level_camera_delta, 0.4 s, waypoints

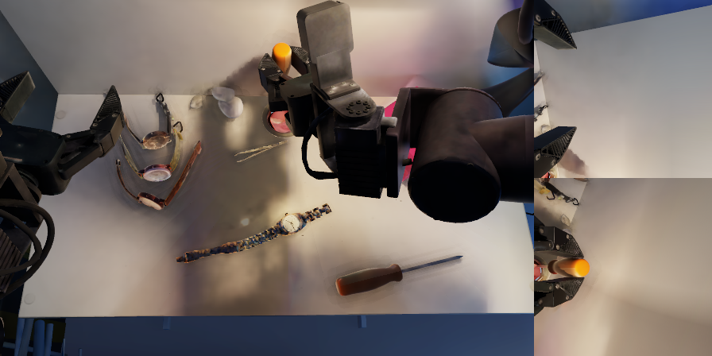R 40 548 392, -27 54 80, 94 -3 34, 29. L -222 509 330, 16 27 95, 99 1 -17, 103. Camera 703, 3 93 36, 100 -4 0

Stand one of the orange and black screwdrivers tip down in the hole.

R498543502500500500493
